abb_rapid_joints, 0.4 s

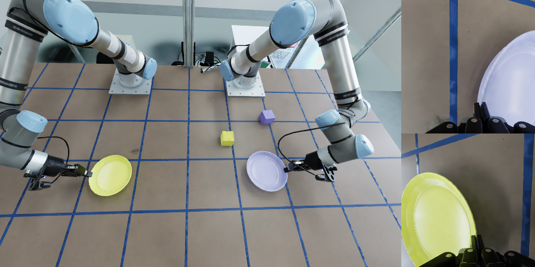R joints 59 -56 91 -106 -58 -36, 637 -436 48, 0 59 -81, 0 -81 -59, 4. L joints -59 -122 -93 -70 67 32, 622 475 56, 0 -46 -89, 1 -89 46, 4. Camera 865 12 815, -50 6 -86, 2 100 6
T_ROB_R: MoveAbsJ [59.1,-56.4,91.1,-106.4,-58.0,-36.4], vmax, fine, tool0;
T_ROB_R: g_MoveTo 3.6;
T_ROB_L: MoveAbsJ [-58.9,-121.9,-92.8,-69.9,66.9,32.5], vmax, fine, tool0;
T_ROB_L: g_MoveTo 4.3;

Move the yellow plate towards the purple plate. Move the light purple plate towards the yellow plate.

T_ROB_R: MoveAbsJ [59.0,-61.1,87.8,-98.6,-58.1,-36.6], vmax, fine, tool0;
T_ROB_R: g_MoveTo 0.3;
T_ROB_L: MoveAbsJ [-58.9,-117.2,-89.2,-77.7,67.1,32.5], vmax, fine, tool0;
T_ROB_L: g_MoveTo 0.3;
